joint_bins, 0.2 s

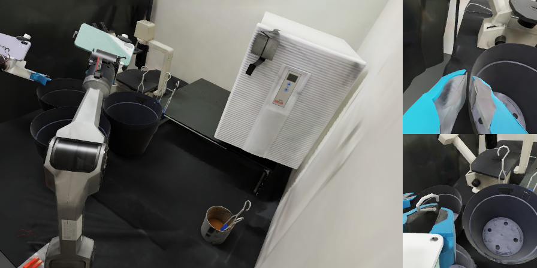R joints 36 89 -98 7 45 140, 414 34 321, 68 52 -52, 52 -84 -16, 5. L joints 14 69 -51 -27 16 158, 452 323 175, 88 -1 -48, 9 -98 19, 1. Camera -262 -538 775, 81 21 -55, 42 -86 28

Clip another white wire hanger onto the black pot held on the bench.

131 132 129 131 121 122 0 128 128 128 128 128 128 0
